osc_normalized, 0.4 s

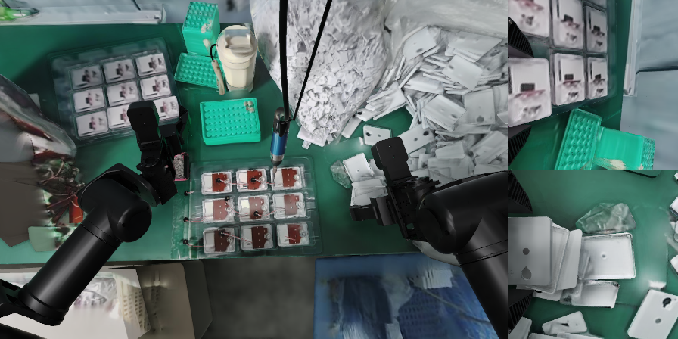R 520 -408 24, 16 1 -99, 27 -96 3, 78. L 752 77 21, 84 13 -53, 15 -99 0, 72. Camera 413 -138 755, 25 0 -97, 0 -100 0

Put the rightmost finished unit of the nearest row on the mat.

[0.001, -0.002, -0.004, 0.000, 0.000, 0.000, -0.54, 0.000, 0.000, 0.000, 0.000, 0.000, 0.000, -0.44]
